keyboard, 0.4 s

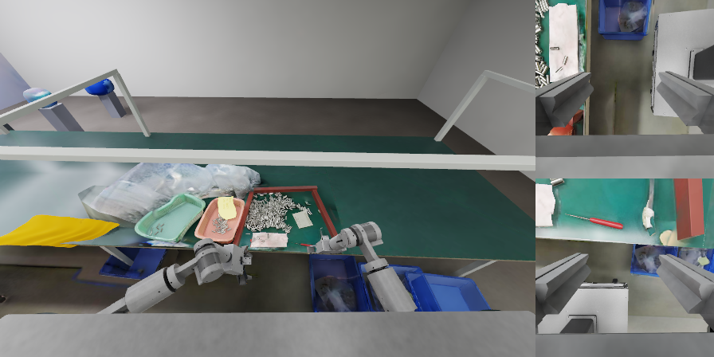R 248 863 381, 0 96 30, 100 0 1, 74. L -85 848 306, 31 93 17, 3 17 -99, 74. Base. Camera 966, 0 70 72, 100 1 0

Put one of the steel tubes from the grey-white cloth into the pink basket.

B 19 -5 -0.1
